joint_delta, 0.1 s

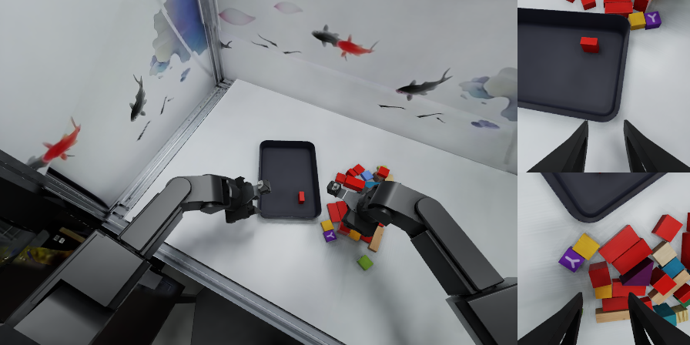R joints 0 26 18 -95 -18 36 77, 411 -223 91, 12 5 -99, 82 -57 7, 45. L joints 12 -18 -33 84 8 -51 -39, 446 31 96, 15 -59 -79, -99 -15 -8, 35. Torso joints 0. Base. Camera 218 24 682, 49 0 -87, 0 -100 0

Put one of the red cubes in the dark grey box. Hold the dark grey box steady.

R484518541519488494498501 L518509479476495475510501 B500500500
